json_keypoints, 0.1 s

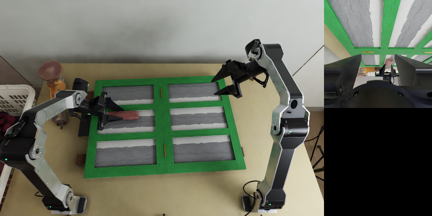R 428 -211 153, -4 70 -71, -100 -5 0, 60. L 344 184 70, 4 -82 -56, 100 4 1, 38. Camera -1 15 810, 45 -1 -89, 0 -100 1
{"right": {"points": [432.7, -295.2, 237.7, 468.1, -208.6, 152.7, 388.6, -212.9, 152.4]}, "left": {"points": [339.3, 283.1, 137.6, 372.8, 185.2, 70.2, 314.5, 183.1, 69.6]}}

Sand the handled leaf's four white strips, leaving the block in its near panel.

{"right": {"points": [432.6, -295.1, 237.8, 468.4, -208.4, 152.8, 388.2, -212.8, 152.5]}, "left": {"points": [339.8, 300.4, 135.5, 354.6, 202.5, 67.0, 334.6, 201.5, 67.0]}}
